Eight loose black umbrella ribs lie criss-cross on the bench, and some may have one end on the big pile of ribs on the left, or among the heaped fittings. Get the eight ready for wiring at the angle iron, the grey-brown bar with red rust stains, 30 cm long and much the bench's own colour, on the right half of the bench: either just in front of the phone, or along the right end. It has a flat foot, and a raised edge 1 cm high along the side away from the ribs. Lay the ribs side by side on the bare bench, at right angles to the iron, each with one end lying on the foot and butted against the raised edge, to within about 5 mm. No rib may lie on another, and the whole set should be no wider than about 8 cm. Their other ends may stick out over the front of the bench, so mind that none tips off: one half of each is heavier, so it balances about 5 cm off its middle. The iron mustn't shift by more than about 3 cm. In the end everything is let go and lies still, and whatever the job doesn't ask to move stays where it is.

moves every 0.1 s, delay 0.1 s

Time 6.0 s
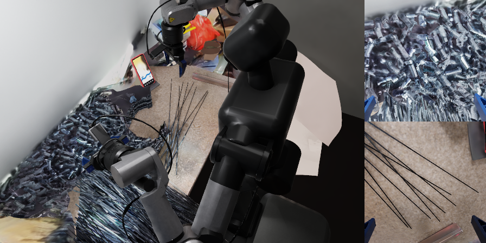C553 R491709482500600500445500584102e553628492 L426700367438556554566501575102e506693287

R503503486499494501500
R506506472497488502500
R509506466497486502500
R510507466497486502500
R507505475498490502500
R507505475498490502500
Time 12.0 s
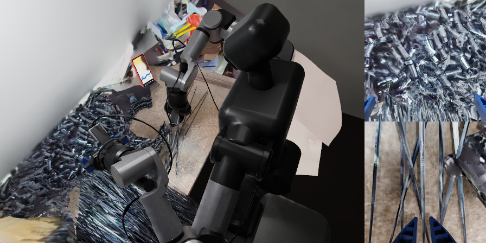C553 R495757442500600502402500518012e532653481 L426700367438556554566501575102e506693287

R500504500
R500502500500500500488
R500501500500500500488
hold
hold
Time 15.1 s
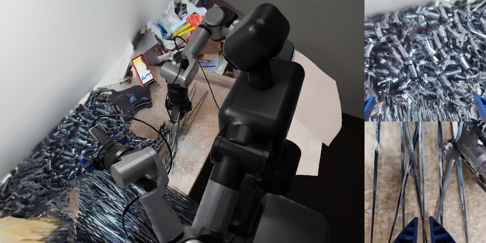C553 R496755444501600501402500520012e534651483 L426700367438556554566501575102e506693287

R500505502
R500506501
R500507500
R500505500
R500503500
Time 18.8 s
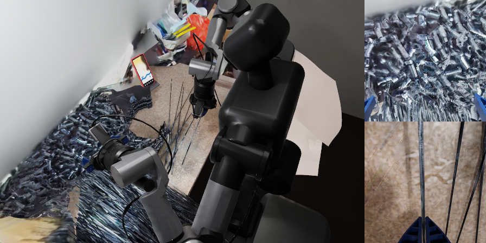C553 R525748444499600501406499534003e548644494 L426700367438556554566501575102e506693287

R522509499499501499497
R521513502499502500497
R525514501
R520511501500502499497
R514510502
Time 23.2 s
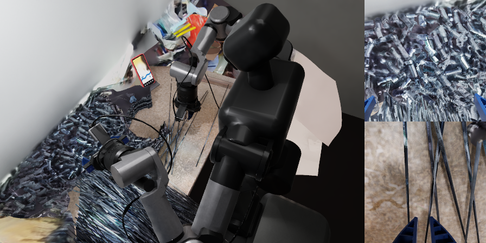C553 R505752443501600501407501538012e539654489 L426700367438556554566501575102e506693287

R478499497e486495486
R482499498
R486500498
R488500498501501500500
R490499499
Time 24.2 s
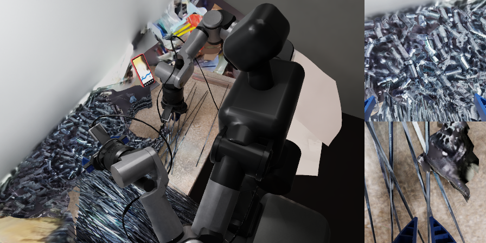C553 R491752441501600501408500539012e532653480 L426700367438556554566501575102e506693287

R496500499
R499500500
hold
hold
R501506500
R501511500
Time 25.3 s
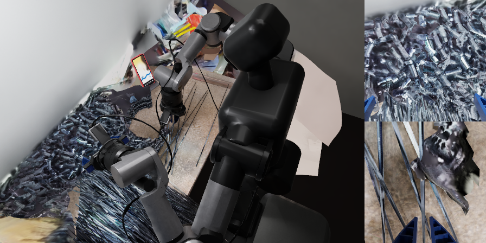C553 R490756441501600502408500538012e530655479 L426700367438556554566501575102e506693287

R501508500
R501508500
R501505500
R501502500500501499488
R500501500500500500488
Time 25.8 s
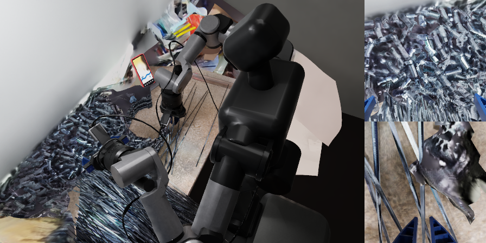C553 R490759441501600502408500539008e530656478 L426700367438556554566501575102e506693287

hold
hold
hold
hold
hold
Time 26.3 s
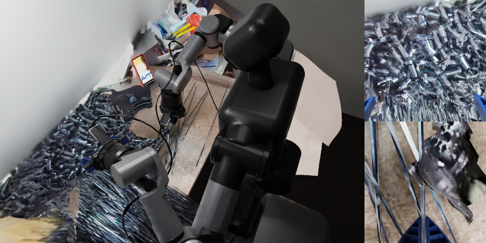C553 R490759441501600502408500538004e530656478 L426700367438556554566501575102e506693287

hold
hold
R505492498
R508484497
R510474495
R513468493
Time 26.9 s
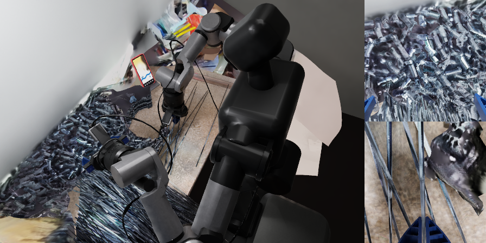C553 R493755441502600502408501539004e531654479 L426700367438556554566501575102e506693287

R508479495
R500491499
R498497500
R497498500
R498498500
R498498500
R498498500
hold
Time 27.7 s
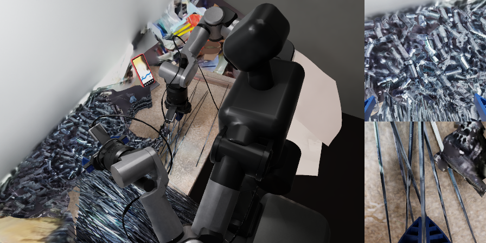C553 R496749439501600502408500538004e533649481 L426700367438556554566501575102e506693287

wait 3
R515499500
R530498500499500500497
R530499500
R530500500
R535501498
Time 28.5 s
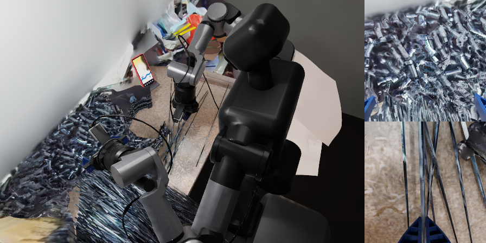C553 R505748439500600501408500539004e536648485 L426700367438556554566501575102e506693287

R538501497499499500497
R537503496
R538505496498499499497
R538506496
R532511499
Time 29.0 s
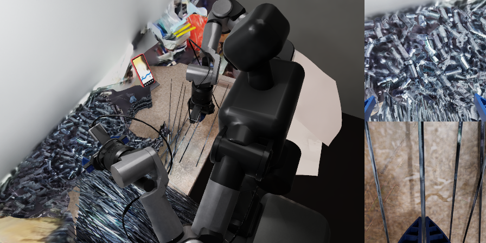C553 R523749438500600500408500539004e542647490 L426700367438556554566501575102e506693287

R525515501499498500497
R521514502e509518509
R518511501e508517508
R512510501
R507510503
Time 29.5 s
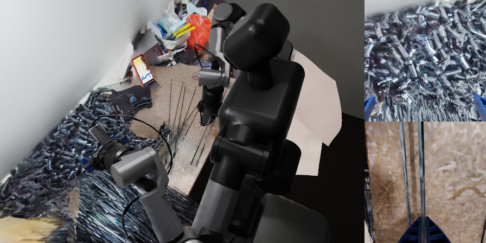C553 R533755439499600499407499537004e545653494 L426700367438556554566501575102e506693287

R506509503
R505508502
R503506502
R503505503e507509505
R503504504e509509506
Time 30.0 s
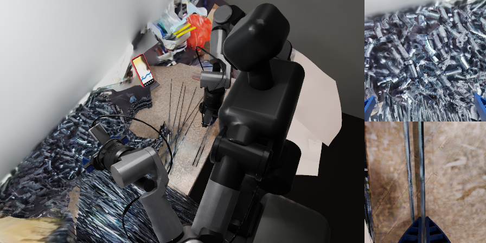C553 R534758440499600499407500537004e547655495 L426700367438556554566501575102e506693287

R504504505
R502502503
R502501501
R502501499
R502501499
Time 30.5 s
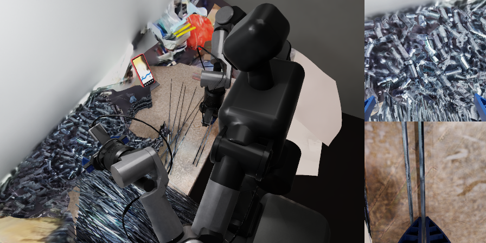C553 R535759442499600499407500537004e549657496 L426700367438556554566501575102e506693287

R502501499
R502501499
hold
R501500499500500499514
R501500500500500499509
R499500501500500500505
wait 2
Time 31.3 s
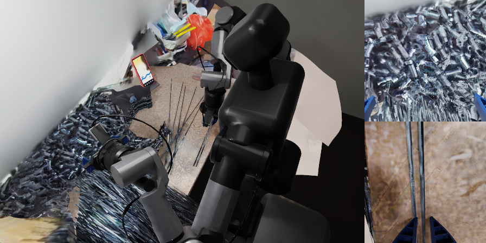C553 R536759441500600499407501537013e549657496 L426700367438556554566501575102e506693287

hold
R498487499
R496475498500498500500
R482478491500495502500
R472487484500495502500
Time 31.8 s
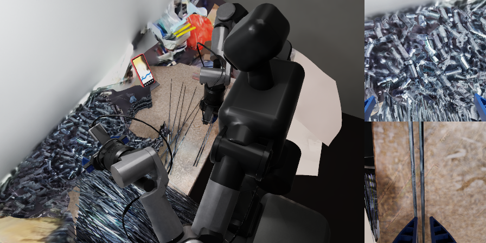C553 R534754440501600499407501536013e548654496 L426700367438556554566501575102e506693287

R473492484499496501500
R472496484499496500500
R470499481500495500500
R470499481500495501500
R471499482500495501500
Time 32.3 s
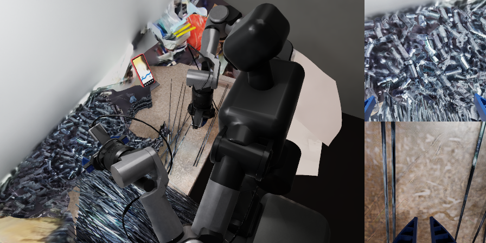C553 R520751432501600498404501527013e538653488 L426700367438556554566501575102e506693287

R469500481500495501500
R471500482500496500500
R472499482500496500500
R473499483499496500500e485497479
R477499485499497500500e488496481
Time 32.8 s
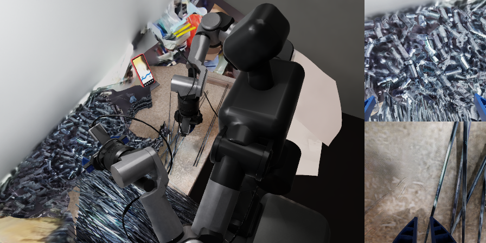C553 R506751422501600497402501519013e530654478 L426700367438556554566501575102e506693287

R481500490501498501500
R486500491500498501500
R489500493500498500500
R490500494
R492499494500499500500
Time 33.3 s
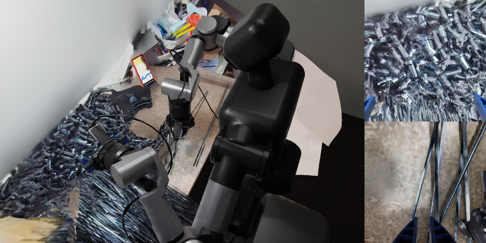C553 R497751417500600497401500515013e525654471 L426700367438556554566501575102e506693287

R494499495
R495500496500498500500
R495500496e496495492
R495499496e496494492
R495499498
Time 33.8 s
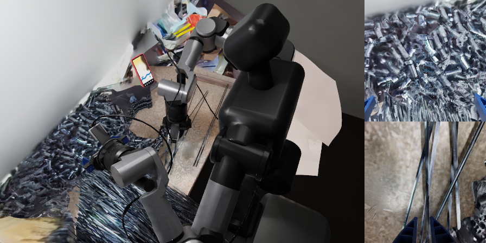C553 R494751415500600496401500513013e524654468 L426700367438556554566501575102e506693287

R498500498
hold
hold
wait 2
R501506500
R501511500
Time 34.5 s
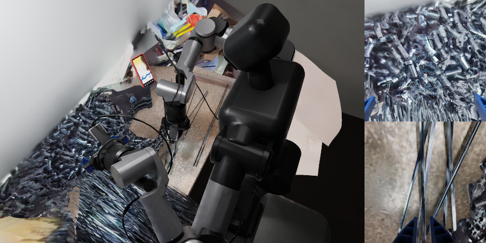C553 R493751415500600497401500513013e523653467 L426700367438556554566501575102e506693287

R501512500
R501510500
R500507500
R501507499
R500507499
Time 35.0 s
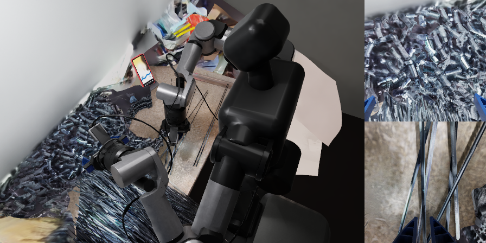C553 R493755415500600497401500513013e523656466 L426700367438556554566501575102e506693287

R501508500
R500508500
R501505500
R501502500500499500488
R501501500500499500488
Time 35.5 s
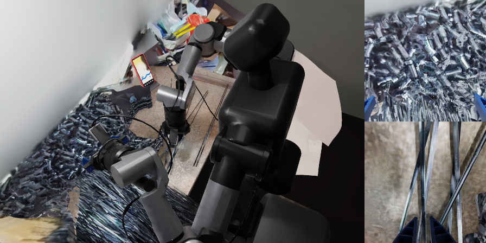C553 R493758415500600497401500512008e523657465 L426700367438556554566501575102e506693287

hold
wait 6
R502493499
R504485498
R505474497
R507469496
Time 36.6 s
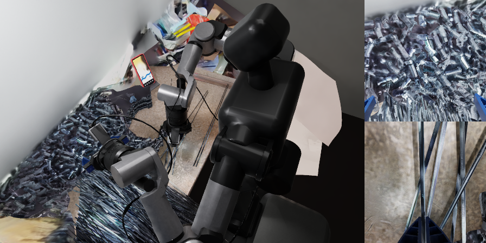C553 R496755414501600496401501512004e523656466 L426700367438556554566501575102e506693287

R503480498
R498492500
R498497501
R498498501
R498498501
R498498501
R498498501
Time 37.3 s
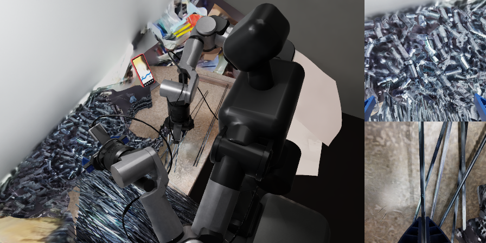C553 R497749413500600496401501511004e524651467 L426700367438556554566501575102e506693287

hold
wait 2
R514499505500505500497
R528498509500509500497
R531499509501507499497
R531501508501507499497
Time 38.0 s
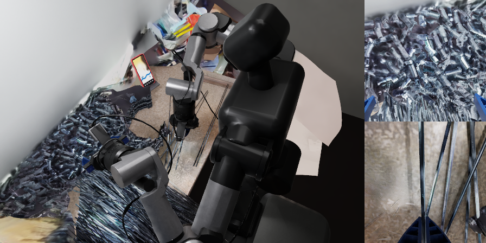C553 R504748415500600497402500521004e526650471 L426700367438556554566501575102e506693287

R534503508501508500497
R538504507501508499497
R525503504500504499497
R519509505500502499497
R519515507500504499497
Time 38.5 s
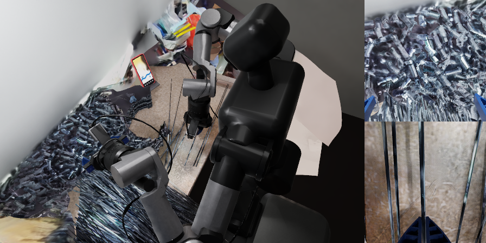C553 R517749419499600499406500533004e528649475 L426700367438556554566501575102e506693287

R522516507500503499497
R517512505500502499497
R513511504
R507511504
R506510504
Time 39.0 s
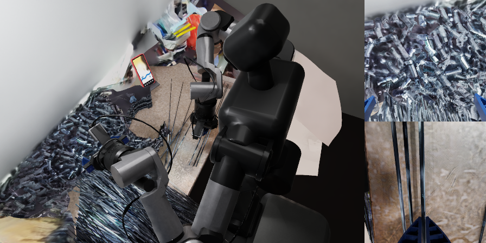C553 R524755422500600499407500537004e530652478 L426700367438556554566501575102e506693287

R505508503e504512506
R505507502e504512506
R505506502
R504504504
R504504505
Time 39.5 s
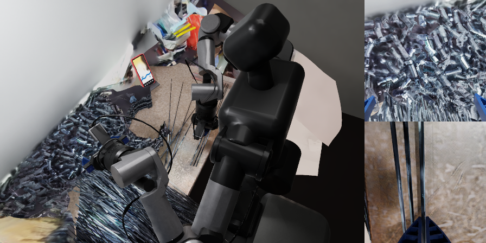C553 R525759424500600499407500538004e531656480 L426700367438556554566501575102e506693287

R504503502
R503502500
R502501499
R502501499
R502501499e502505503
R502501500
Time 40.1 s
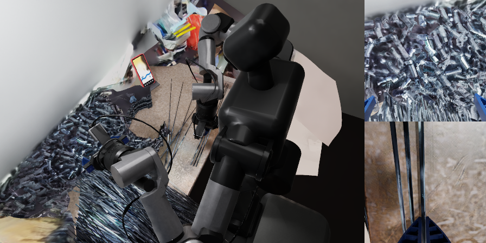C553 R526759425500600499407500538004e532657481 L426700367438556554566501575102e506693287

hold
hold
hold
R500500500500500500514
R500500500500500500509
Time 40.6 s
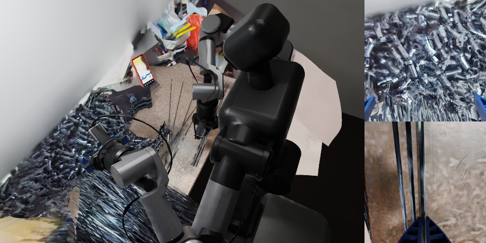C553 R526759425500600499407501538005e532657481 L426700367438556554566501575102e506693287

R500500500500500500505
hold
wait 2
R498488500
R497477499
R481479496500502501500
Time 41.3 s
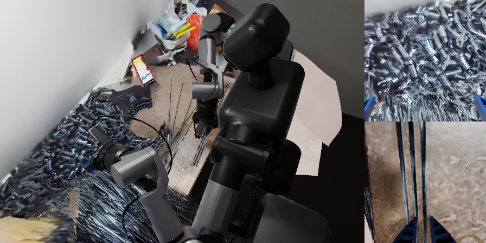C553 R527757425501600499407502538013e532656481 L426700367438556554566501575102e506693287

R469487494500503501500
R470492495500503501500
R470496495500503501500
R466499494500503501500
R467500494500503501500
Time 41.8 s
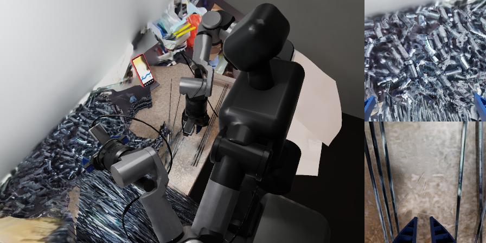C553 R514751423501600499409501541013e530653478 L426700367438556554566501575102e506693287

R469501494500504501500
R471501494500503500500
R474500495500502500500
R479499496500503501500
R483500496
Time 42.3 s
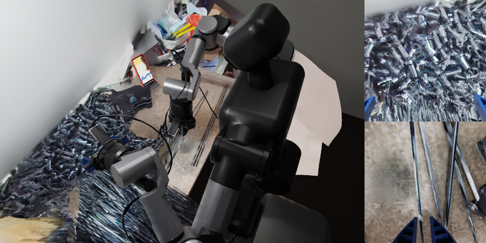C553 R499752420500600498411501546013e526654472 L426700367438556554566501575102e506693287

R486500497e495495491
R489500498e496494492
R490500499500501500500
R492500498
R493500498
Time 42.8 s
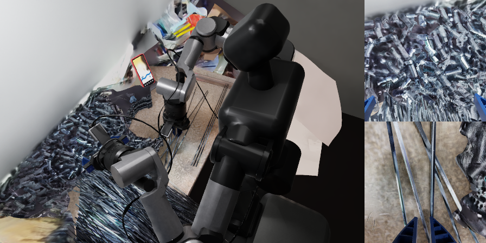C553 R494752419500600498412501547013e524654469 L426700367438556554566501575102e506693287

R493500498500501500500
R493500498
R495500498
R498500499
hold
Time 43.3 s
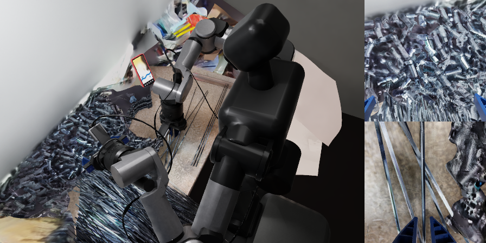C553 R491752418500600498412501548013e523655467 L426700367438556554566501575102e506693287

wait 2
R500505499
R500510499
R500512499
R500511499500501500500
R500508499
